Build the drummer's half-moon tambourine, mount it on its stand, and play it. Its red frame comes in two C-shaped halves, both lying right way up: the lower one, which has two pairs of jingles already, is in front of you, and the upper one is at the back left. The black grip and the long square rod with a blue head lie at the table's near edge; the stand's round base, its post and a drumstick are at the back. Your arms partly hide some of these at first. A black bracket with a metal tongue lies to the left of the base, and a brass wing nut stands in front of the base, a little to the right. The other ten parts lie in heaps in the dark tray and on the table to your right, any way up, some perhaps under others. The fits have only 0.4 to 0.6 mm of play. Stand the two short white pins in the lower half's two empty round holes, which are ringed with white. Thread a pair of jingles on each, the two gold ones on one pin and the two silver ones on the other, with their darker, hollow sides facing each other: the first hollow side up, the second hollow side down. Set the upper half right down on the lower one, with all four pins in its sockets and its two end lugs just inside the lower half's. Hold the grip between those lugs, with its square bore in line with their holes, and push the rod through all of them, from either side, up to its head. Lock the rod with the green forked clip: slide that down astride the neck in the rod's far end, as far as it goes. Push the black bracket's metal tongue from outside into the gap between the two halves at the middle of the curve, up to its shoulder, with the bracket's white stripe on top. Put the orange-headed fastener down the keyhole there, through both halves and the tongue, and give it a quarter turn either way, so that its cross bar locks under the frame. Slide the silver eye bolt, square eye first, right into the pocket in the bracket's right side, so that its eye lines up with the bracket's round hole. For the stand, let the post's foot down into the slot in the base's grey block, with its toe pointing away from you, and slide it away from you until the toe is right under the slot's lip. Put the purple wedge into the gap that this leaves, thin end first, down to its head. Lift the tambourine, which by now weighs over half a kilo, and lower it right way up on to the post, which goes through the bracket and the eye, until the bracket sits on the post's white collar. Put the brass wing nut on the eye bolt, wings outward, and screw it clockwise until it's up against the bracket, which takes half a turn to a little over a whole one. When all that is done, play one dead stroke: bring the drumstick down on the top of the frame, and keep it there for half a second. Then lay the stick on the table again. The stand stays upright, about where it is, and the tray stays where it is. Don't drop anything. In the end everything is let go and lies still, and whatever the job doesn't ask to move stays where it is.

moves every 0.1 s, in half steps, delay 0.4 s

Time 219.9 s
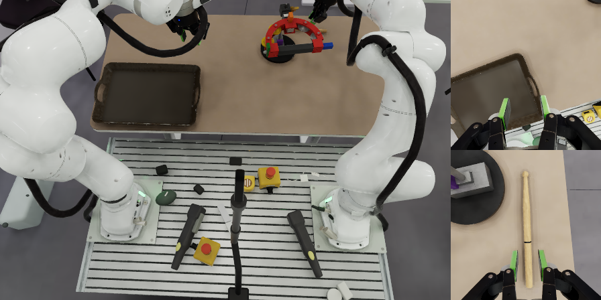C566 R587756513470595503510500599034e611667393 L470706440505599516596500470049e400631329

hold
hold
R498508502
R498514502
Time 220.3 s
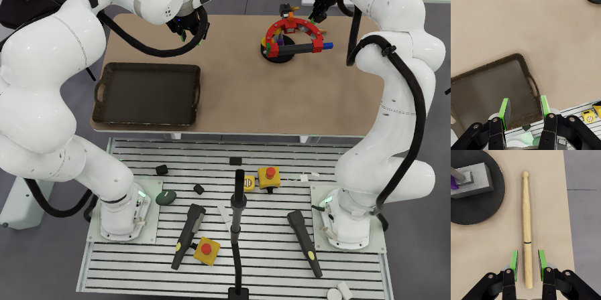C566 R587756513470595503510500600034e611667393 L470706440505599516596500470049e400631329

R496526501
R496530499
R496528499
R496520499
R496516499
R498514500
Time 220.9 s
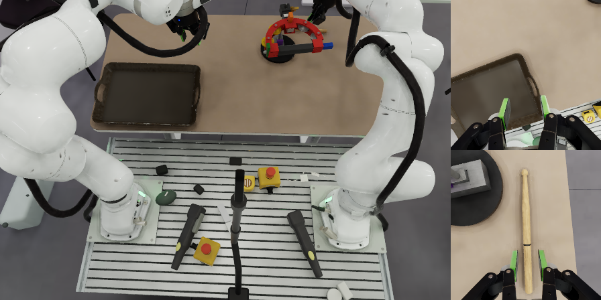C566 R587760513470595503510500599034e611669394 L470706440505599516596500470049e400631329

R498516500
R498508500
R498508500
R498510500
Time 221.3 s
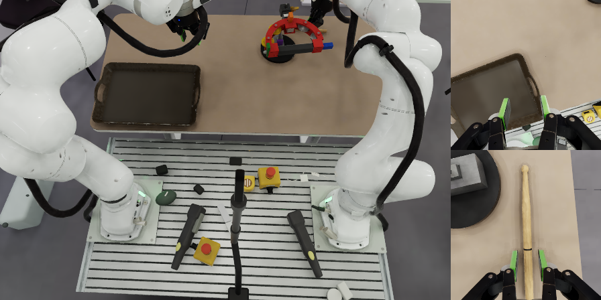C566 R586764513470595503510500599034e611670395 L470706440505599516596500470049e400631329

R500510500
R500506500
hold
R498498500500500500466
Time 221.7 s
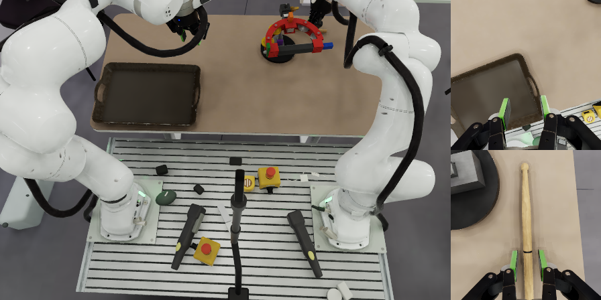C566 R586766513470595503510500599034e611670395 L470706440505599516596500470049e400631329

R498498500500500500466
R498498500500500500469
R500500498500500500479
R500500498500500500487
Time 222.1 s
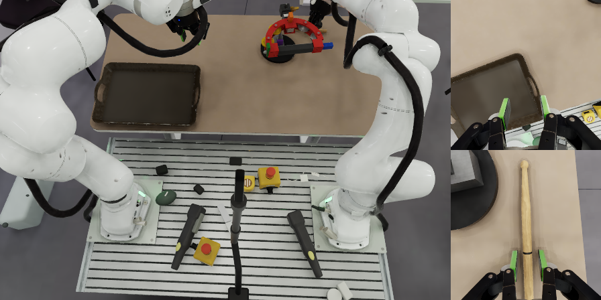C566 R586767513470595503510500599033e611671395 L470706440505599516596500470049e400631329

R500500498500500500487
R500500500500500500487
hold
hold
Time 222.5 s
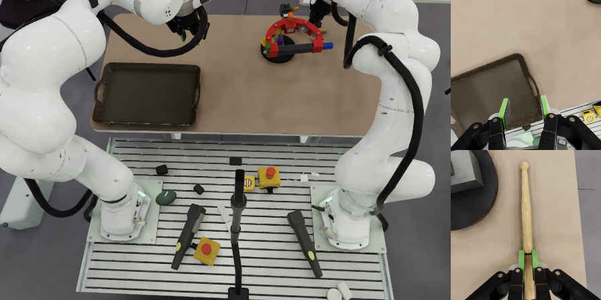C566 R586767513470595503510500599013e611671395 L470706440505599516596500470049e400631329

R500486500
R500470500
R501436496500498498490
R502414492501496496490
R503394484500492492490
R504390480500490492490
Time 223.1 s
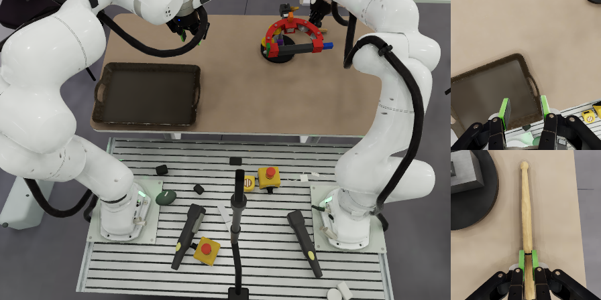C566 R586766513470595503510500599013e611670395 L470706440505599516596500470049e400631329

R506388481500488490490
R508388481500488490490
R505390478500490490490
R505390477501490488490
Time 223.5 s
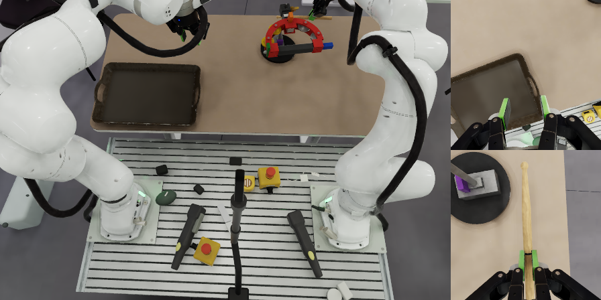C566 R586746511473596503505498600013e610663390 L470706440505599516596500470049e400631329

R508390473499488487490
R508388473499488487490
R510392472501490486490
R511392470501490486490
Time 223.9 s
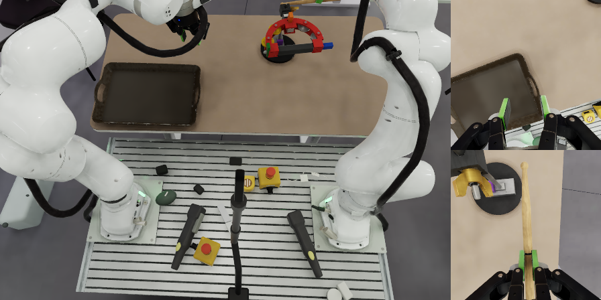C566 R587722507479598502497497600013e608657386 L470706440505599516596500470049e400631329

R508392461499488484490
R513392460500488482490
R515410448503486476490
R516424434502484472490e484446441
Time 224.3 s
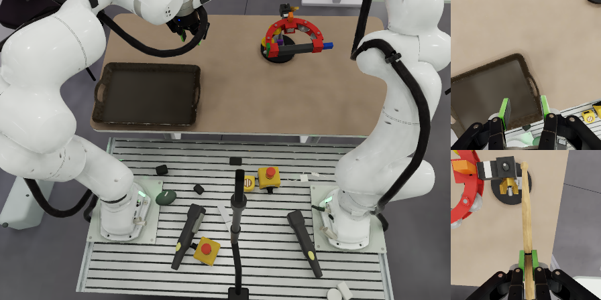C566 R588698501488599502488497599013e606655384 L470706440505599516596500470049e400631329

R516484436502488474490
R509516469501496486490
R513556478501496486490
R511530486502498490490
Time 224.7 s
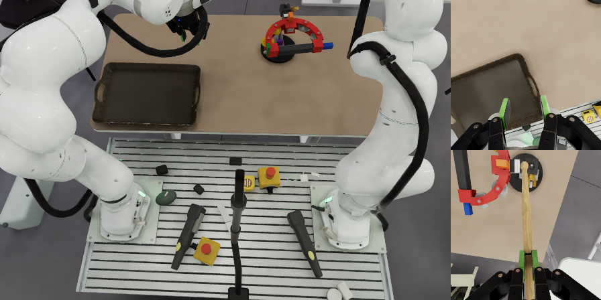C566 R590676491503600503476498597013e602654382 L470706440505599516596500470049e400631329

R503506486
R502492500
R503502505
hold
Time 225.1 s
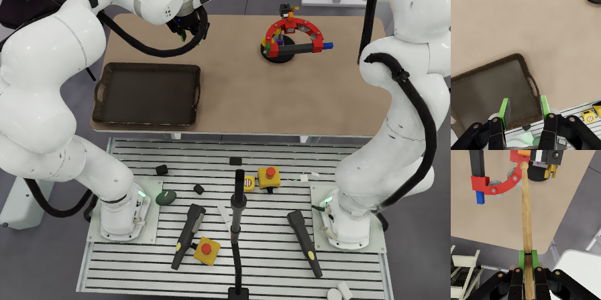C566 R592679483514599504471500596013e602643369 L470706440505599516596500470049e400631329

hold
hold
hold
hold
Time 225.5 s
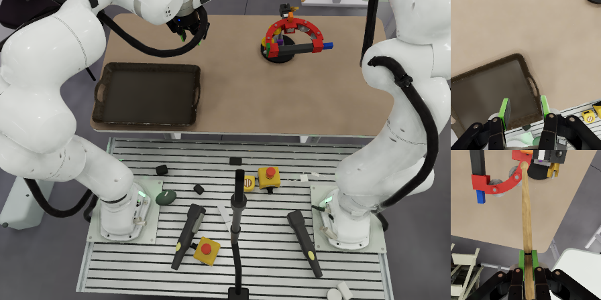C566 R592680483515599505471500596013e602641366 L470706440505599516596500470049e400631329

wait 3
R500544500
R502586500
R508628502
R514632501
R512588501
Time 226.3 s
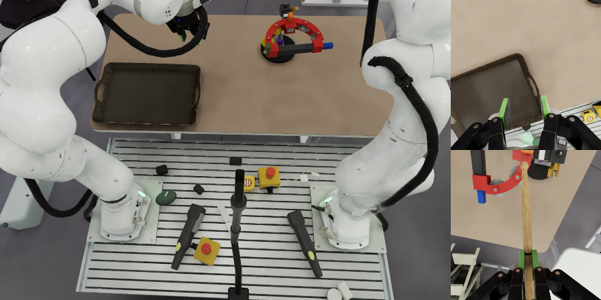C566 R592680483515599505472500596013e602641365 L470706440505599516596500470049e400631329

R508544500
R500510498
R502512498
R502512500
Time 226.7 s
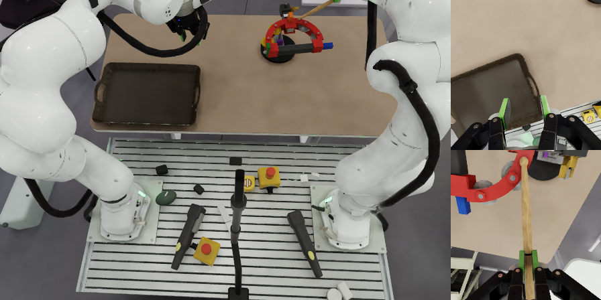C566 R593702483516599504471500596014e603639362 L470706440505599516596500470049e400631329

R502510500
R500508500
R500508500
R500506500
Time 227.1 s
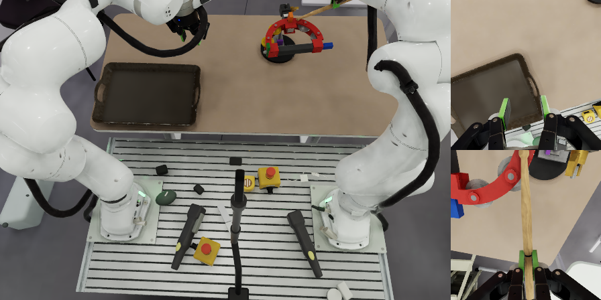C566 R595709483516599505471500596013e603639361 L470706440505599516596500470049e400631329

hold
hold
hold
hold
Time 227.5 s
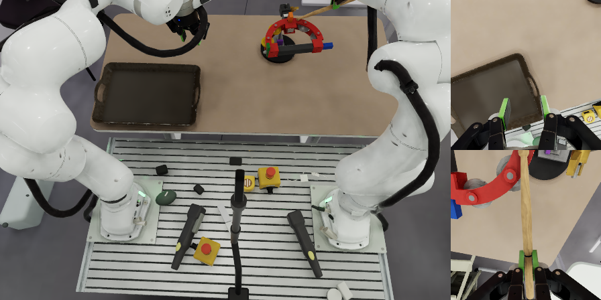C566 R595710483516599505471500596013e603639361 L470706440505599516596500470049e400631329

hold
hold
hold
R500486500
R500472500
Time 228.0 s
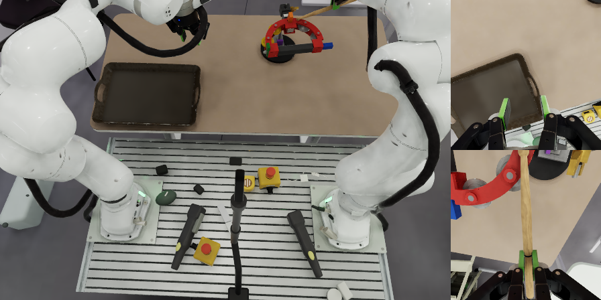C566 R595710483515599505472500596013e603639361 L470706440505599516596500470049e400631329

R499436504500502502490
R498414510499504504490
R493396523499510506490
R490396535498512508490
R483450558497518512490
R480504573499524514490
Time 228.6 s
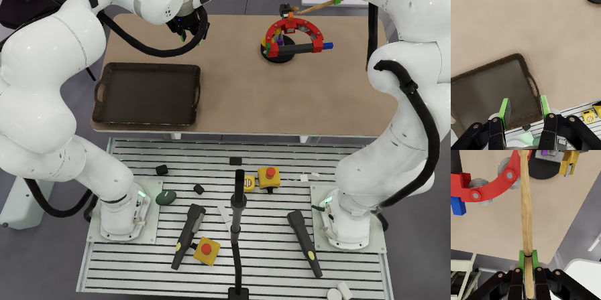C566 R594702484514599506473499596013e603640363 L470706440505599516596500470049e400631329

R483570570500522510490
R485588550499516506490
R489596530501512504490
R492602529501510504490
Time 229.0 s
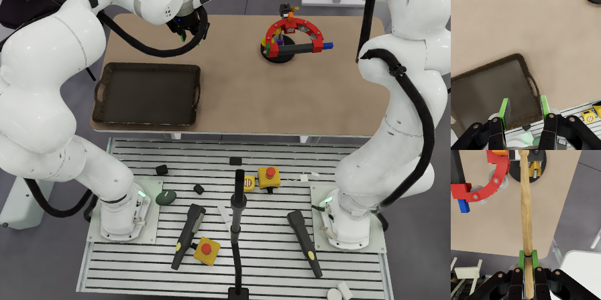C566 R592687493508600504484497599013e602647374 L470706440505599516596500470049e400631329

R495610525502510502490
R495606525502510502490
R495604522502508502490
R496606520500506502490
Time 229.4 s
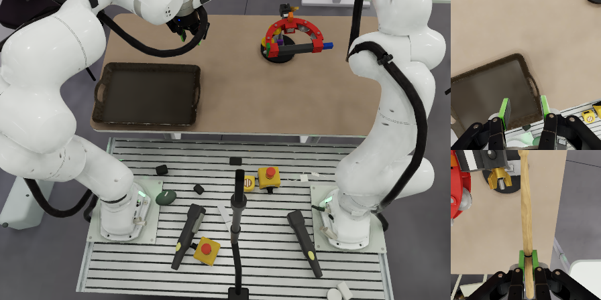C566 R588707503504600503496497600013e602656384 L470706440505599516596500470049e400631329

R496608518500506502490
R496608518502508502490
R499606516502508502490
R497604514502506502490
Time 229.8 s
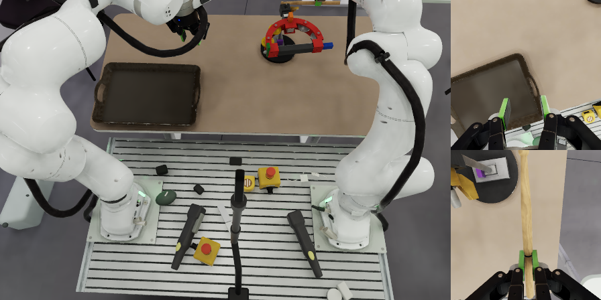C566 R587728508502600503502497600013e602659386 L470706440505599516596500470049e400631329

R497580512
R498558508500504500490
R501526504
R501514504
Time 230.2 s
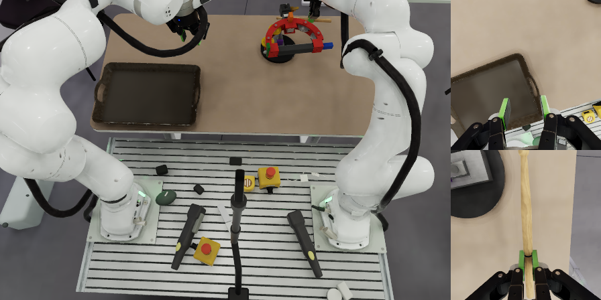C566 R586755511501600503508497600013e602666392 L470706440505599516596500470049e400631329

R502506502
R503502503
R502500502
hold
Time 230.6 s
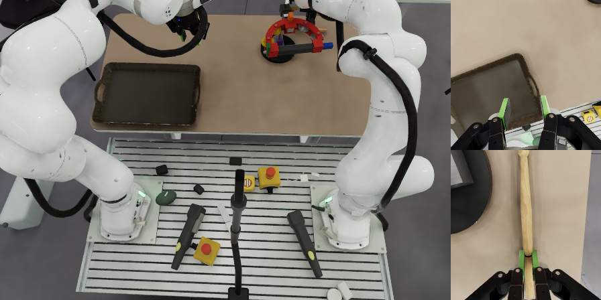C566 R586767512501600503510497599013e602670395 L470706440505599516596500470049e400631329

hold
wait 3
R502500500500500500514
R502500500500500500508
R500500498500500500508
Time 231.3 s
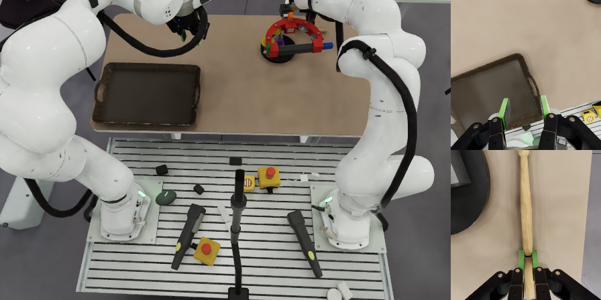C566 R586767513501600503510497599013e601671395 L470706440505599516596500470049e400631329

hold
hold
hold
hold
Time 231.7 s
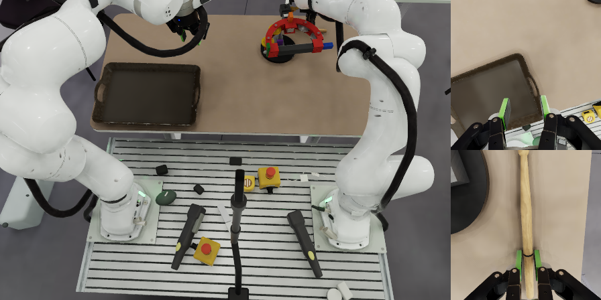C566 R586768513501600503510497599021e602671395 L470706440505599516596500470049e400631329

R500486500
R500474500
R503448495
R506432489
R511420480
R515420470
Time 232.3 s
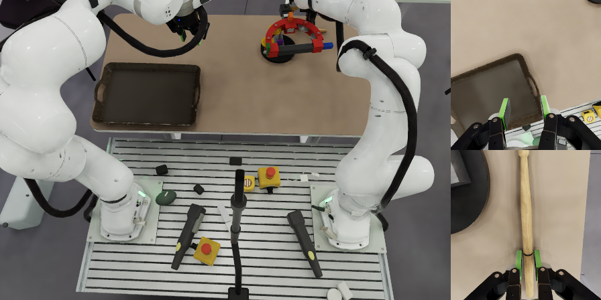C566 R586766513501600504510496599021e602670395 L470706440505599516596500470049e400631329

R515426468
R515430470
R508452481
R505472487
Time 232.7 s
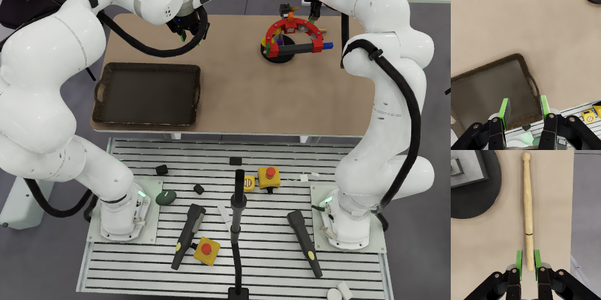C566 R588751511501600504510496599021e602664391 L470706440505599516596500470049e400631329

R501492494
hold
hold
hold
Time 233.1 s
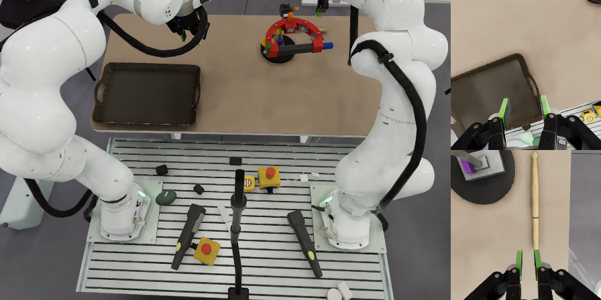C566 R590738506501600504510496599021e604656385 L470706440505599516596500470049e400631329

hold
hold
hold
hold
hold
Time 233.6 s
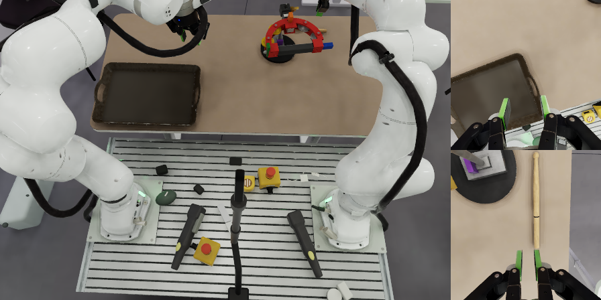C566 R591737505501600504510496599021e604656384 L470706440505599516596500470049e400631329

hold
hold
hold
hold
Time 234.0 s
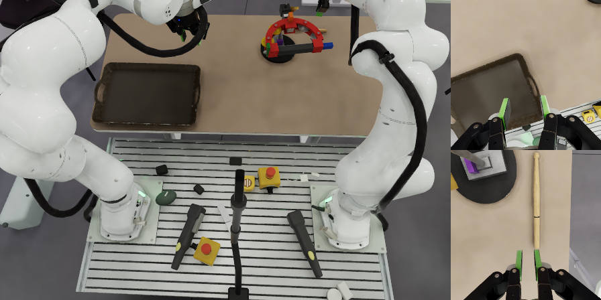C566 R591737505501600503510497599021e604656384 L470706440505599516596500470049e400631329

hold
hold
hold
hold
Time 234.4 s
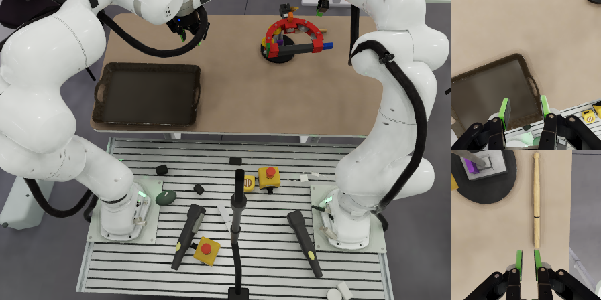C566 R591737505501600503510497599021e604656384 L470706440505599516596500470049e400631329

done
